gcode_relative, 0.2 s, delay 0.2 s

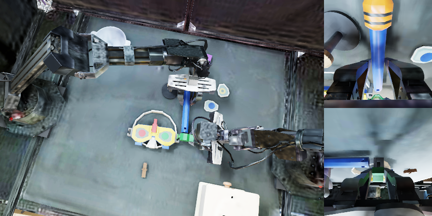R 4 -94 52, -7 72 -69, -100 -9 1, 21. L 129 -55 24, -28 -2 -96, 12 -99 -2, 21. Camera -101 -10 727, 26 5 -96, 21 -98 1

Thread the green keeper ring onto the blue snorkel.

T1 G91 G1 X-0.3 Y0.0 Z-0.5 A0.0 B0.0 C0.0 S0.0
T2 G91 G1 X0.0 Y0.0 Z0.0 A0.0 B0.0 C0.0 S0.0
